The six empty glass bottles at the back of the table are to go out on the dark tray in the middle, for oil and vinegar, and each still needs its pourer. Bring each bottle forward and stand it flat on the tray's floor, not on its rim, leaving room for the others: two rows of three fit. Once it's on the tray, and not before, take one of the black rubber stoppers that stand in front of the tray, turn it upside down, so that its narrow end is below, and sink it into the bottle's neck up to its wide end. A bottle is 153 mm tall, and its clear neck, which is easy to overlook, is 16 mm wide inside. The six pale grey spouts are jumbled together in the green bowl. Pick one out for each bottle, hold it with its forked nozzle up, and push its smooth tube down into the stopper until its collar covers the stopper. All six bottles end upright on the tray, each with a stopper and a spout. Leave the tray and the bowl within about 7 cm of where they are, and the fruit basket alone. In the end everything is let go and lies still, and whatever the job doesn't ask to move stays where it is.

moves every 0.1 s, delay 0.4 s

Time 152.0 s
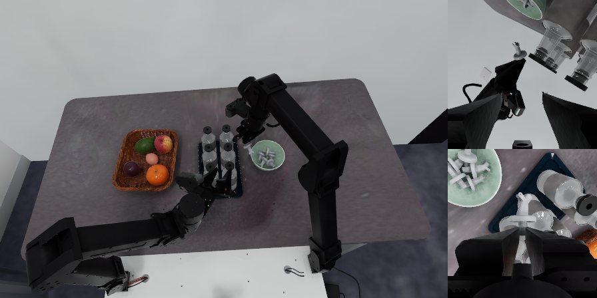C559 R515687364477597495429480432007 L497678334547514587423555533052

R491480498496522505493 L498481482497497473500
R491479497496522505493 L498482482496498473500
R491476496496522505493 L497484483496499475500
R492477495496521505493 L497484485496499477500
R494479492496521505493 L498488491498499485500
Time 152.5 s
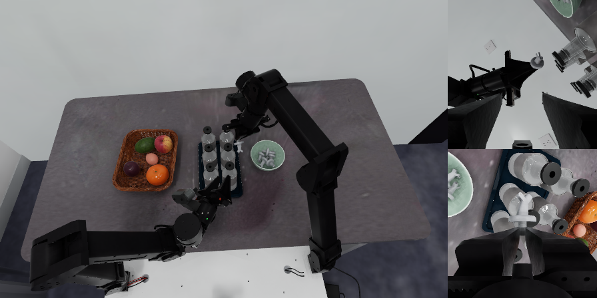C559 R508680362466594494414467461007 L497673325544499590446579528052

R495481490495521505493 L498491496500500491500
R496484488494521505493 L498493499500500496500
R498487488493521505493 L499493499500500497500
R500489487493520504493 L500493499
R501490487493520504493 L500493499501500497500
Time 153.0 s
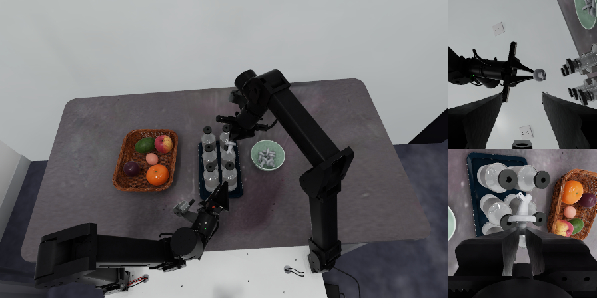C559 R502673357456589492411455493007 L497670319541491591470592523052

R503491486493520504493 L500494499
R504492487493520505493 L500496499
R504493487493520505493 L500498499
R504494487492519505493
R504493487491519504493
